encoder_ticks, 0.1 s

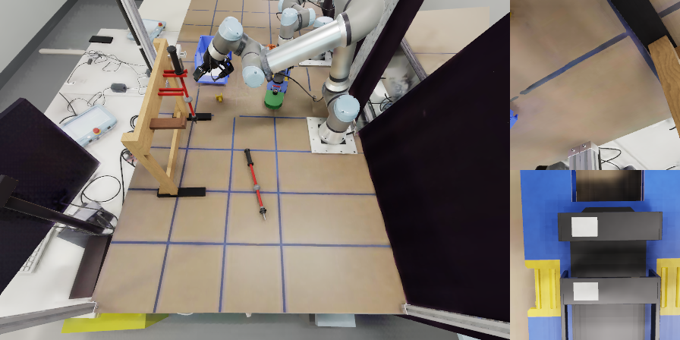R joints 124 -89 126 -127 -91 136, 284 -28 106, 1 0 -100, -98 22 -1, 87. L joints -85 -103 -101 -33 74 -146, 694 238 267, 54 -22 -81, 51 85 10, 87. Camera 453 1085 914, -2 -47 -88, -100 -1 3
3454,1032,3477,604,1017,3599,87,1085,878,896,1672,2895,386,87

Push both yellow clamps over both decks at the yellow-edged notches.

3454,1032,3477,604,1017,3599,87,1103,809,842,1643,2774,647,87
